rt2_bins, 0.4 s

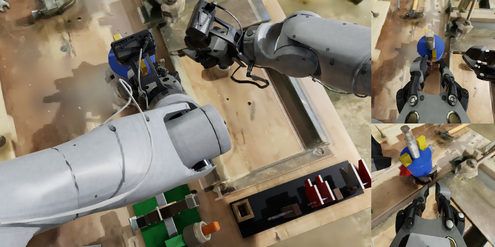R 604 -81 126, 50 71 -50, 82 -57 0, 15. L 551 22 170, 81 12 -57, 15 -99 0, 27. Camera 223 42 798, 30 -9 -95, -29 -96 0

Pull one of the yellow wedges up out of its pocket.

0 128 128 128 128 128 128 222 143 128 116 127 128 138 200
